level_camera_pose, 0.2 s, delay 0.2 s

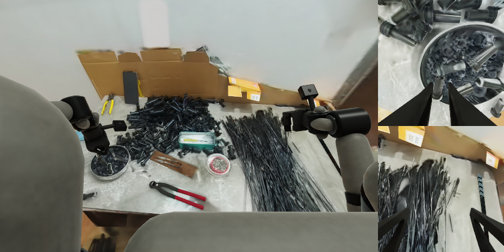R 403 428 453, 12 66 74, 98 -20 2, 89. L -319 542 382, 1 100 -1, 53 -1 -85, 22. Base. Camera 592, 1 72 69, 100 -2 0
R601607363512566574598480502089 L420635345501600499553499415022 B500500500

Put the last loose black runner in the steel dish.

L415621345501600501543501410060
